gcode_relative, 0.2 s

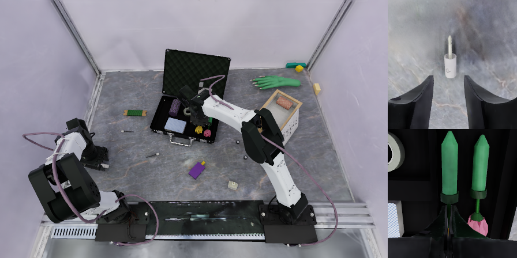R 387 10 44, 46 -11 -88, -23 -97 0, 4. L 191 419 37, 2 24 -97, 98 -18 -2, 37. Camera -112 15 859, 49 3 -87, 1 -100 -3

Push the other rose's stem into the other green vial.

T1 G91 G1 X0.2 Y0.1 Z-0.4 A0.0 B0.0 C0.0 S0.0
T2 G91 G1 X0.0 Y-0.1 Z-4.5 A0.1 B-0.2 C0.0 S36.3
